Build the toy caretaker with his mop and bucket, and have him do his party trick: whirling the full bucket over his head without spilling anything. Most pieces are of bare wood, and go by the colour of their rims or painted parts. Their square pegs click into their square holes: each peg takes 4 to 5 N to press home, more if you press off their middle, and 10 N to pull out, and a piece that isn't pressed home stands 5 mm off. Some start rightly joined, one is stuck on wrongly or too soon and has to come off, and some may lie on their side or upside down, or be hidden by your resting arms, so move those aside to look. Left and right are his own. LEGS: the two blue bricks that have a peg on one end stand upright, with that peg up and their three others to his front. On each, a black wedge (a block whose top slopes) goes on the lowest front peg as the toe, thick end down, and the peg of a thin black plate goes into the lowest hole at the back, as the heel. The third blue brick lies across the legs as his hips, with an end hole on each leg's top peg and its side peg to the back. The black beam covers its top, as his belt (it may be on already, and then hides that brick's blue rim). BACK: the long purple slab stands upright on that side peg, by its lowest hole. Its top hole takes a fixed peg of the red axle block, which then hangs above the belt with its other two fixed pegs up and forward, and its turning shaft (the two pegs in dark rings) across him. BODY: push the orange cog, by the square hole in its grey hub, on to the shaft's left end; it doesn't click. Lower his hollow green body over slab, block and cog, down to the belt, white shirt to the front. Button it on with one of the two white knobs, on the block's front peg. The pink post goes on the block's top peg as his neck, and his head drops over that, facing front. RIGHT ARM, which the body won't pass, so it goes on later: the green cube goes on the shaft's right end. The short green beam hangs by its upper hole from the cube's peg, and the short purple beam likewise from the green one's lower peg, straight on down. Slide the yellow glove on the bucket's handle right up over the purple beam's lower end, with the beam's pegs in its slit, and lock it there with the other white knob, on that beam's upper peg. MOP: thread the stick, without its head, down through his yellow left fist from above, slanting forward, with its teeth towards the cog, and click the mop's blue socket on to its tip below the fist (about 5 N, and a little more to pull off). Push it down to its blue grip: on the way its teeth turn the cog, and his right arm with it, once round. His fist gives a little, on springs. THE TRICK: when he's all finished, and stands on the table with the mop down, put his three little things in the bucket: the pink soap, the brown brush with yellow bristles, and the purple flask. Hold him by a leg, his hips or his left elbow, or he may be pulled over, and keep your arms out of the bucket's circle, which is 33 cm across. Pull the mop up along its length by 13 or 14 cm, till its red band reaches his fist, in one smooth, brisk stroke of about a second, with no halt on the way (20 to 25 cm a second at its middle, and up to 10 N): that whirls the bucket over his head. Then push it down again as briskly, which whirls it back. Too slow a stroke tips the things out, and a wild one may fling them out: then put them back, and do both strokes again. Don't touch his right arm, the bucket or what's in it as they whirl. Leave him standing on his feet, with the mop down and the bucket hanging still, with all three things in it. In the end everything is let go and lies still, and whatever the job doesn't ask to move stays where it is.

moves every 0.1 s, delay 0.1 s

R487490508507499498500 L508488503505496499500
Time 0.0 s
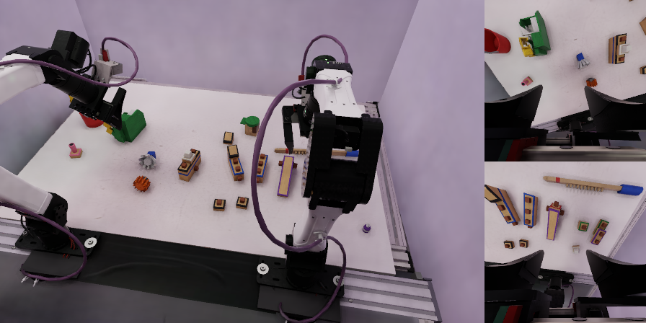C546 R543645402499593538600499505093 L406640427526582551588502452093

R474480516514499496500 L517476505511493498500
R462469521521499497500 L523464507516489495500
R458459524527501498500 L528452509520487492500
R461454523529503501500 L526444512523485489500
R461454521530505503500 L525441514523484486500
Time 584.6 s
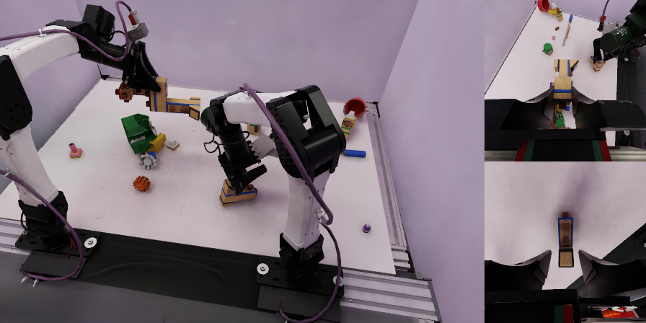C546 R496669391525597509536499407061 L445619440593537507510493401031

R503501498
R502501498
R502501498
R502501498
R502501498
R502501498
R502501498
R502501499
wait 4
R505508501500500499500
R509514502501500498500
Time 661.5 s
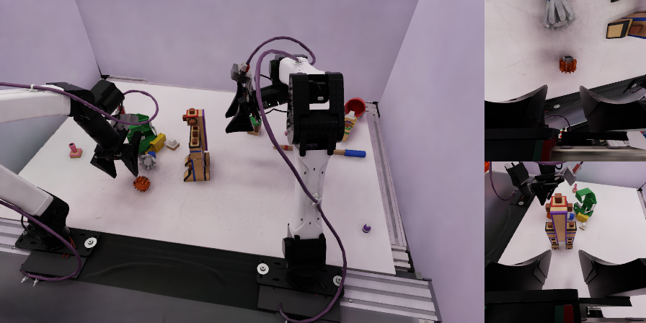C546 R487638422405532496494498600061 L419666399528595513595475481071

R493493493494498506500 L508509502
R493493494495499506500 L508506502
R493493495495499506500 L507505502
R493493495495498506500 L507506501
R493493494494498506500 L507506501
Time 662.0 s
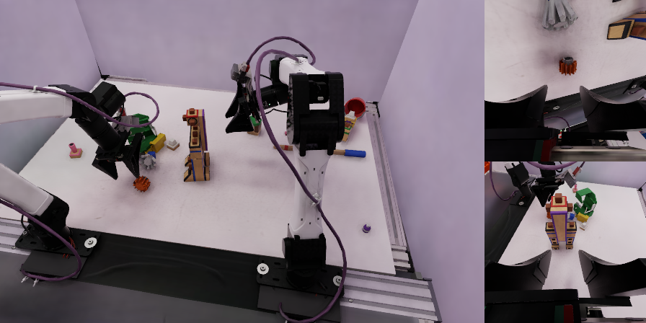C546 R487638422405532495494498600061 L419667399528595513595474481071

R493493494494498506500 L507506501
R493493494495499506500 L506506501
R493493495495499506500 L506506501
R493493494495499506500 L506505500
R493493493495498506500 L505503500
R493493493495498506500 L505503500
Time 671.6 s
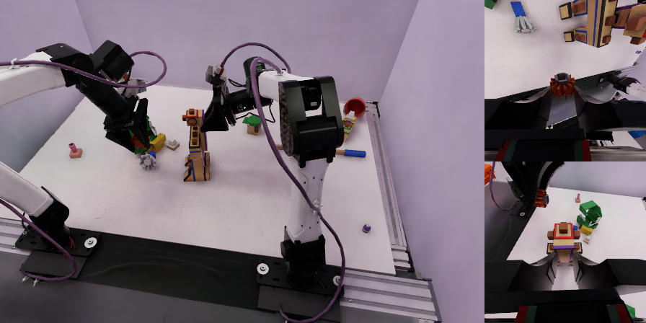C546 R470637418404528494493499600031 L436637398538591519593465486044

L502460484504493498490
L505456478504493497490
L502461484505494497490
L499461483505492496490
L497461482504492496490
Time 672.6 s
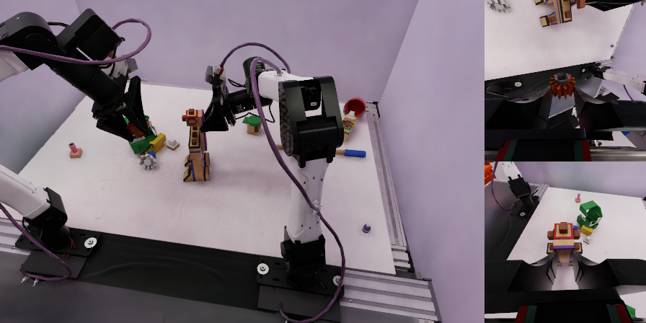C546 R470637418404528494493499600031 L444614381546586524589455492044

L518469488502490486490
L527484502502489485490
L533497514501488486490
L537509523502490487490
L537515527503492488490
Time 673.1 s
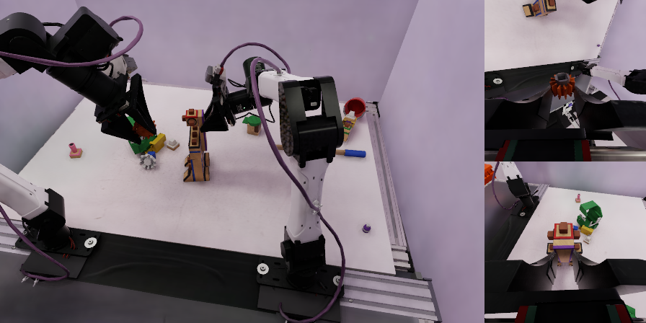C546 R470637418404528494493499600031 L452612376553581524584445500044

L538519531504494488490
L531511527504495489490
L528511529504495489490
L526512530505496488490
L525519531504496488490
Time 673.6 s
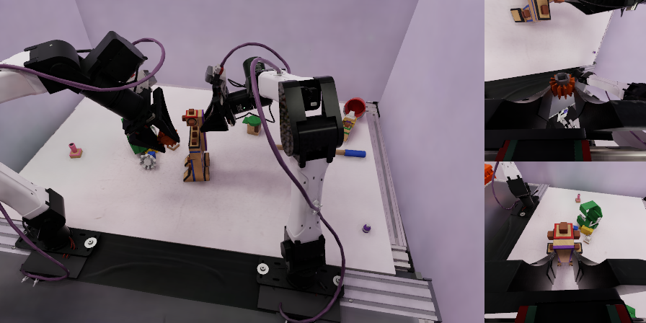C546 R470637418404528494493499600031 L461622382557578526580440503044

L522521531504497490490
L520515530505497489490
L518508528506498489490
L515504525506499490490
L511497520506499492490
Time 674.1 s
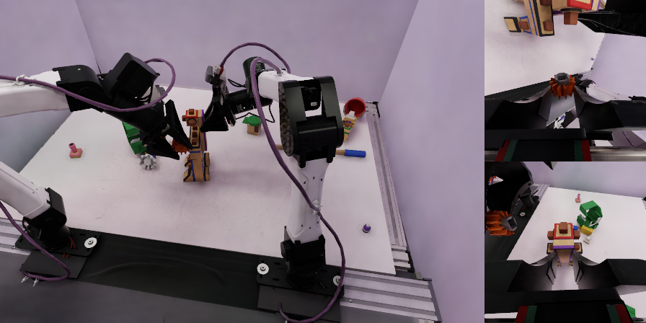C546 R470637418404528494493499600031 L465634389560575527577436507044

L508493520506500494490
L505491520506500495490
L503492522506500496490
L503493522505499496490
L503492520505500496490
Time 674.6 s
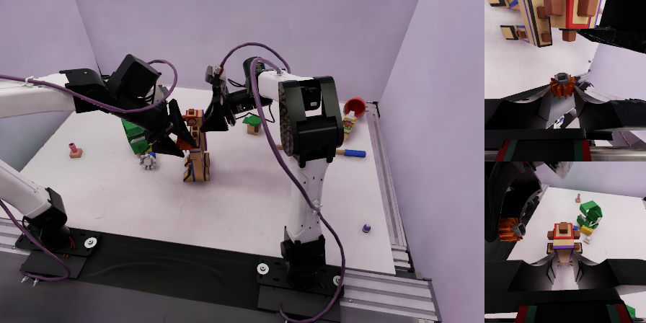C546 R470637418404528494493499600031 L466635393562573528575434507044

L503491520505500496490
L503490519506500497490
L503489517506500497490
L503487514506500496490
L503485513506500496490
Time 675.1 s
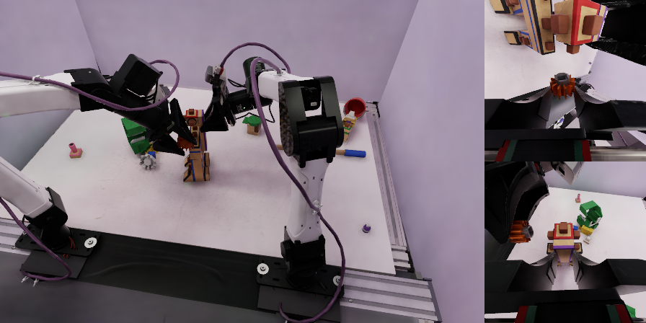C546 R470637418404528494493499600031 L466637395561574527575435507044

L504484513506500495490
L504484512506500496490
L504484512506500496490
L503485513507499496490
L503484513507499496490
L503484513507499496490
L503484513507499496490
L503484513506499496490
L504484513506499496490
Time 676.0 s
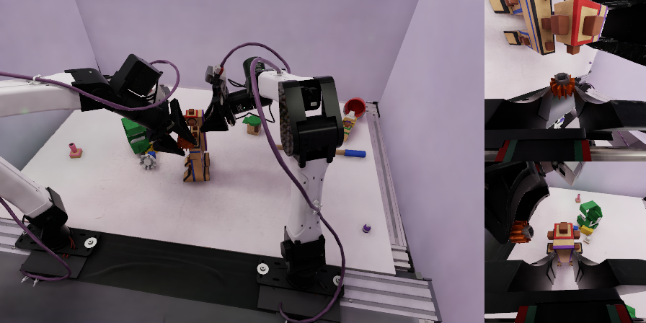C546 R470637418404528494493499600031 L466637395562574527575435507044

L503485512506499496490
L504485511506499496490
L504485510506499496490
L504485510505499496490
L503486510505499496490
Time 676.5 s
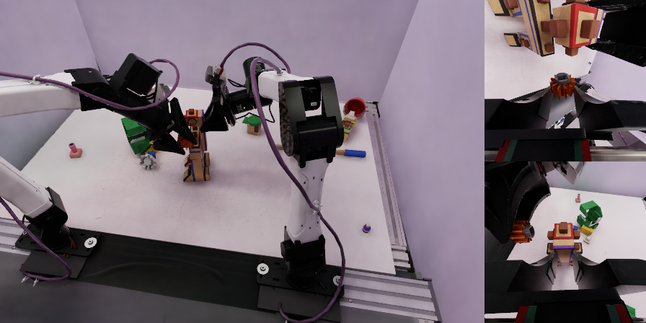C546 R470637418404528494493499600031 L466636396562573527575434506044

L503486510505499496490
L503486510505499496490
L503486509505499497490
L502486509505499497490
L502486509505499497490
L502486509505499497490
L502486509505499497490
L502486509505499497490
L502487509505499497490
L502489507504499497490
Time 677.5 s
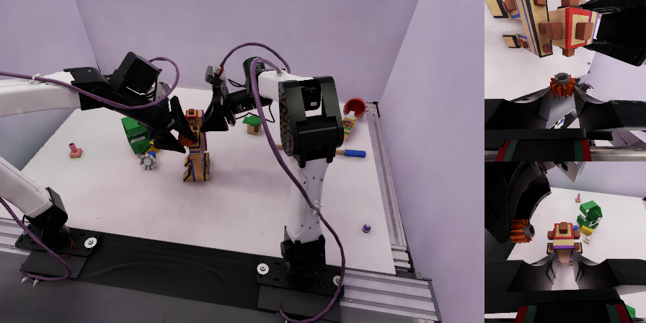C546 R470637418404528494493499600031 L467634397563572529574433505044

L501494505503500498490
L500496503
L500496502
L500496502
L500497501
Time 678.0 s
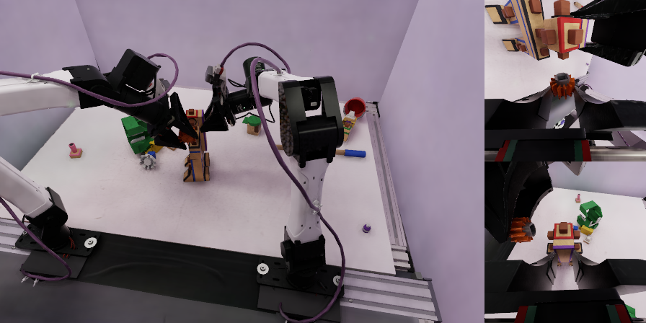C546 R470637418404528494493499600031 L467634398564571530573432504044

L500496501
R500501500 L501497504500499505490
R501503500 L501498506499499511490
R501504500 L500501508498500517490
R501505500499500499490 L496510505497500522490
R501506499 L490518501495500526490
R501507499498500498490 L487519499494500527490
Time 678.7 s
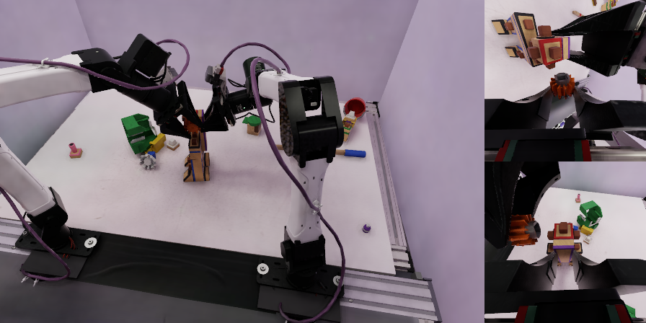C546 R470637418404528494493499600031 L470630404555577532580441504044

R501508499 L487518497494501528490
R501509499498501498490 L486517496494501528490
R502511500497501497490 L485517495494501528490
R502512500497501497490 L484517494494501529490
R502512500497501497490 L482516493495501524490
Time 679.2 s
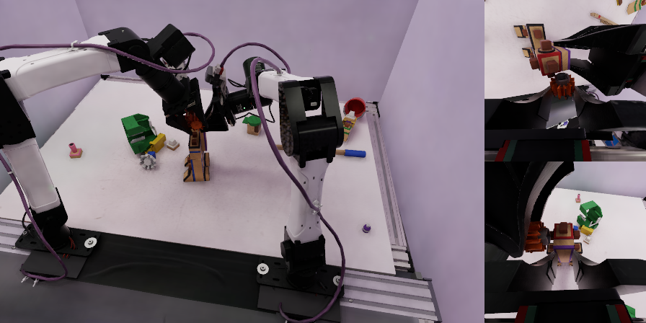C546 R470637418404528494493498600031 L471631407536589527592461506044

R502512500497501497490 L482515493497500518490
R502512500497501497490 L481515492498500513490
R502512500497501497490 L481514493498499512490
R502512500497501497490 L483514493499499511490
R502511500497501497490 L484513493499499510490
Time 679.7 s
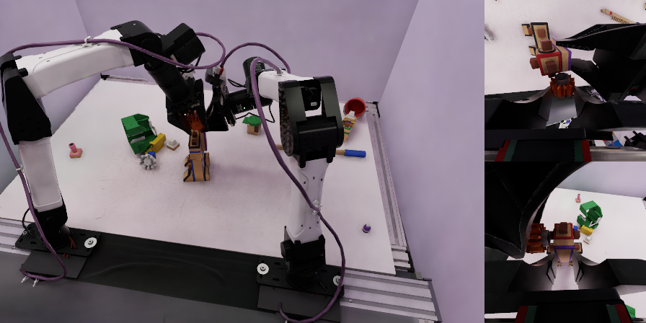C546 R470637418404528494493498600031 L471631407530592526594468505044

R502511500497501497490 L484513494498499510490
R502511500497501497490 L485513494498499509490
R502511500497501497490 L486512494498500509490
R502511499497501497490 L487512493498500509490
R502511499497501497490 L487512493498500509490
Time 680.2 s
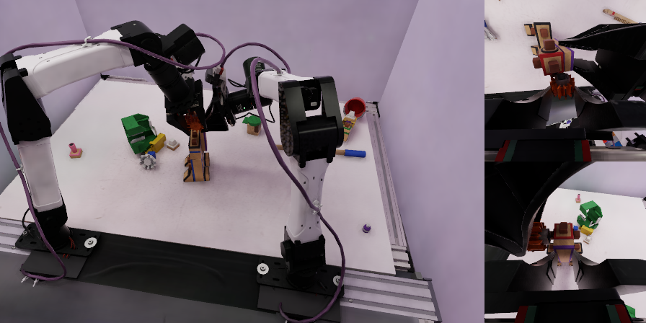C546 R470637418404528494493498600031 L470631407528592526595469506044

R502511500497501497490 L487512493498500508490
R502511500497501497490 L487512494498499508490
R502511499497501497490 L487512494498499508490
R502511499497501497490 L487512493498499509490
R502511499497501497490 L487512493498500508490
R502511499497501497490 L487512493498499508490
R502511500497501497490 L487512494498499508490
R502511500497501497490 L487512493498499508490
R502510500497501497490 L487512494498499508490
R502510499497502497490 L487512493498499508490
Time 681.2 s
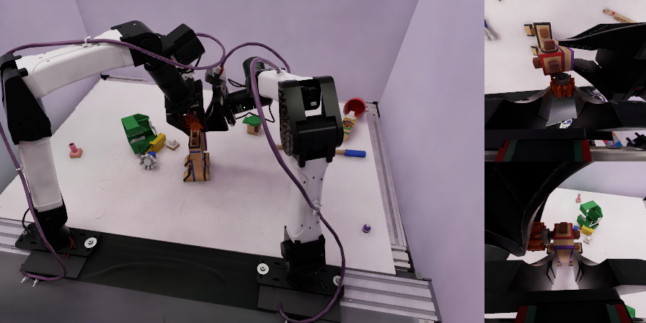C546 R470637418404528493493499600031 L470631407528592526595469505044

R502510499497502497490 L487512493498499508490
R502510500497502497490 L487512493498500508490
R503511500497502497490 L487512494498499508490
R503510500497502497490 L487512494498499508490
R503510500497502497490 L487512493498499508490
R502510499497502497490 L487512493498500508490
R502510499497502497490 L487512493498500508490
R502511499497502497490 L487512494498499508490
R502511499497502497490 L487512493498499508490
R503511500497502497490 L488512493498499508490
R503511500497502497490 L487512493498499508490
R503511500497502497490 L487512493498499508490
R502510499497502497490 L487512494498499508490
R502510499497502497490 L487512494498499508490
R502510499497502497490 L487512494498499508490
R502510500498502497490 L487512493498499508490
R502510500498502497490 L488512493498499508490
R503510500498502498490 L487512494498499508490
R503510500498502498490 L487512494498499508490
R502506500499501499490 L486512493497500508490
R500503500500500499490 L485512492495500508490
R500501501501500500490 L484512491494501508490
R499498501502500501490 L483513490493501508490
R499495503503500502490 L483513488492502508490
R498492503505499503490 L482513487491502508490
R498492503505499503490 L482513487491502508490
R498492503505499503490 L482513487491501508490
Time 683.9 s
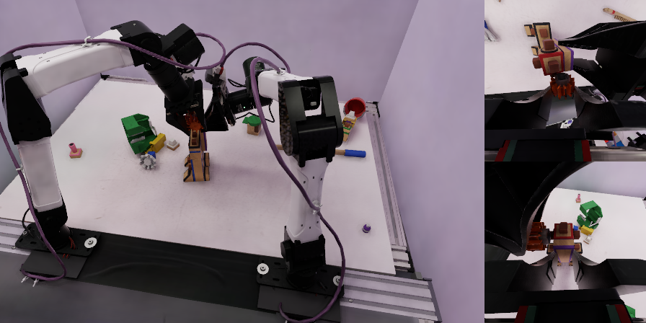C546 R470637418404528494493499600031 L470631407529592525595469504044

R498492503505499503490 L482513487492501508490
R498492503505499503490 L482513487492501509490
R498492503505499503490 L482513487492500509490
R498492503505499503490 L482513487492500509490
R498492503505499503490 L483513488492500509490
R498492503505499503490 L482513488492500509490
R498492503505499502490 L483513487492500509490
R498492502504499502490 L483513487492500509490
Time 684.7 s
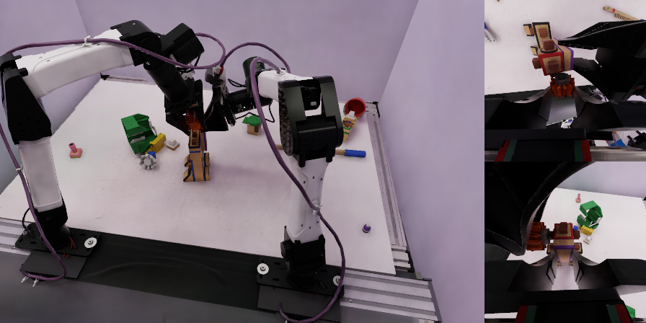C546 R470637418404528494493499600031 L470631407529592525595469504044

R498492502504499502490 L483513487492500509490
R498492502504499502490 L483513487492500509490
R498492502505499502490 L483513487492500509490
R498492502505499502490 L484513488493500508490
R499492503505499502490 L484512489493500508490
R499492503505499502490 L484512489493500508490
R499492503505499502490 L484513489493500508490
R498492502504499502490 L484513489494500508490
R498492502504499502490 L484513489494500509490
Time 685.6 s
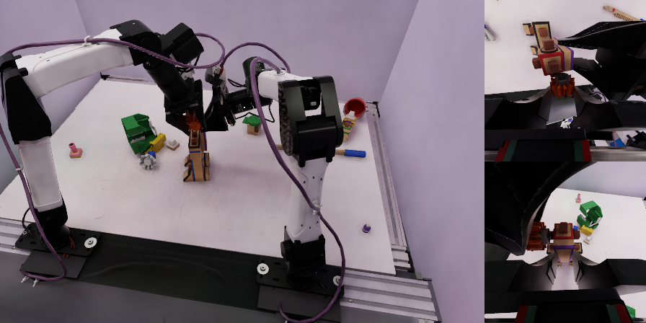C546 R470637418404528494493499600031 L470631407530592524595468504044

R498493502504499502490 L484513489494500509490
R499492502504499502490 L484513489494500509490
R499493502504499502490 L484512489494500509490
R498492502504499502490 L484513489494500509490
R498492502504499502490 L484512489494500508490
R498493502504499502490 L484512489494500508490
R499493502504499502490 L485511489494500508490
R501493502503500502490 L487510491495500507490
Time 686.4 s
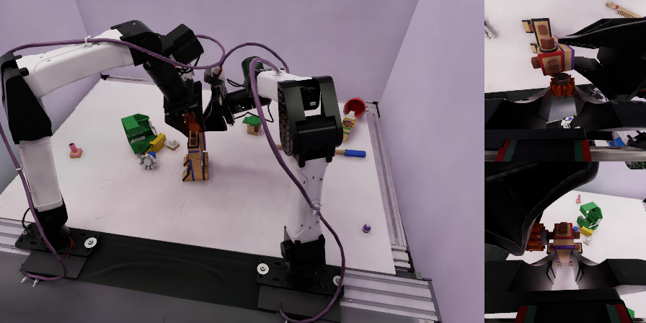C546 R469637418404528493492498600031 L469632406529593522595470504044

R501493502503500502490 L487510492496500507490
R501493502503500502490 L487510492496500507490
R501493502503500502490 L487510492495500507490
R501493502503500502490 L487510492496500507490
R501493502503500502490 L487510492496500507490
R501493502503500502490 L487510492496500507490
R501494502503500501490 L487510492496500507490
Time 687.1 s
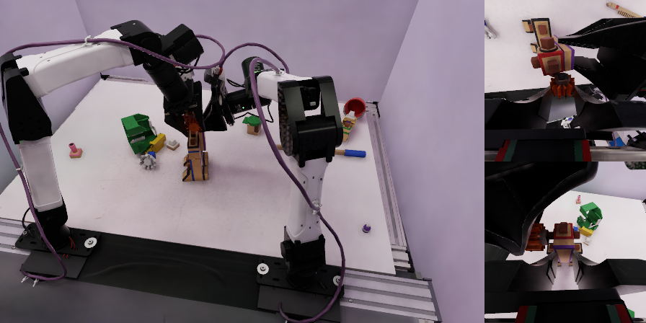C546 R469637418404528493492498600031 L469632406529593522595470504044

R501494502503500501490 L487510492495500507490
R501494502503500501490 L487510492496500507490
R501494502503500501490 L487510492496500507490
R501494502503500501490 L487510492495500507490
R501493502503500501490 L487510492496500507490
R501493502503500501490 L487510492496500507490
R501494502503500501490 L487510492496500507490
R501494502503500501490 L487510492496500507490
R501494502503500501490 L487512489497500506490
R501494502503500501490 L488514487499501505490
R501494502503500501490 L488514487499501505490
R501494502503500501490 L488514488499500506490
R501494502 L487514489497500508490
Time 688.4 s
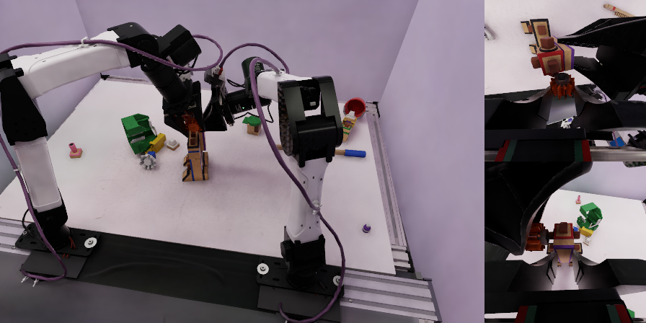C546 R469637418404527493492497600031 L469632406531592524594467503044

R501494502 L486514489497500508490
R501494502 L486513490497500508490
R501494502 L487513489497500508490
R501494502 L486514489497500508490
R501494502 L486513490497500508490
R501494502 L487514489497500508490
R501494502 L487514490497500508490
R501494502 L486513490497500508490
R501494502 L486513489497500508490
R501494502 L486513489497500508490
R501494502 L487513489497500508490
R501495502 L486514490497500509490
R501495502 L486514490497500509490
R501495502 L486513489497500508490
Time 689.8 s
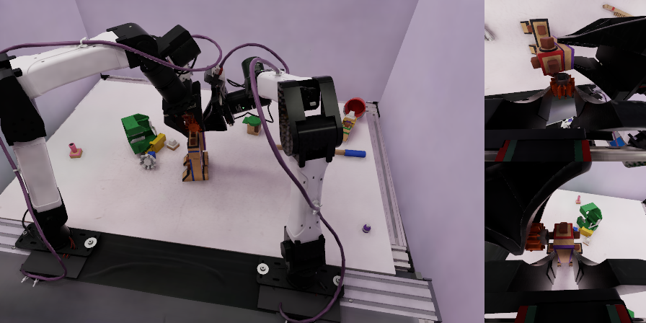C546 R469637418404527493492497600031 L469632406532592524594467503044

R501495501 L486513490497500508490
R501495501 L486514490497500509490
R501495501 L486513490497500509490
R500495501 L486514490497500509490
R501495501 L486513490497500508490
R500495501 L486514490497500509490
R501495501 L486514490497500509490
R501495501 L486515490494499509490
R500495501 L486516490491498509490
R500495500500500501490 L486515494492498508490
R500495499 L487515495493498508490
